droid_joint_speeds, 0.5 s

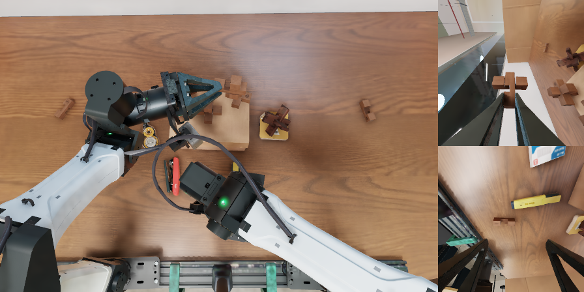R joints 57 94 66 -69 7 -24, 158 -53 110, 4 -18 -98, 98 -17 7, 91. L joints -15 99 48 51 62 88, 367 14 263, 25 -97 0, 0 0 -100, 17. Camera 145 4 705, 25 1 -97, 0 -100 -1

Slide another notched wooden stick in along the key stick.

[0.00, 0.06, -0.12, 0.06, -0.01, 0.04, 0.01, 0.00, 0.00, 0.00, 0.00, 0.00, 0.00, 1.00]
